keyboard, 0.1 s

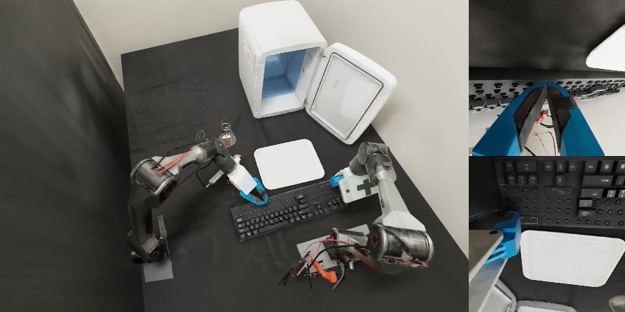R 382 896 371, 1 100 7, -96 3 -27, 14. L 95 924 310, 57 73 -38, 72 -22 65, 0. Camera 955, -1 88 48, 100 2 0

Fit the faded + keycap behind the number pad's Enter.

R> d2 f3 s4 j1 x7
